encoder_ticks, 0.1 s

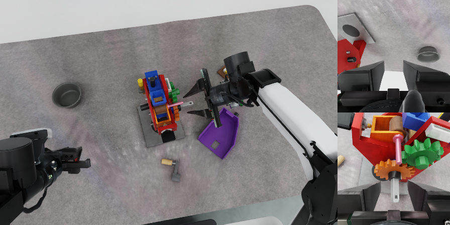R joints 9 115 92 -45 -46 94, 427 -104 147, 15 75 -65, 94 9 33, 44. L joints -12 72 67 -48 5 -5, 324 215 208, 55 -22 -80, 19 97 -14, 30. Camera 162 1 748, 38 -6 -92, -16 -99 0
2148,3359,3100,1537,1529,3122,44,1912,2865,2814,1501,2109,1992,30

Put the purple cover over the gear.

2146,3355,3097,1540,1540,3121,45,1912,2865,2814,1501,2109,1992,31
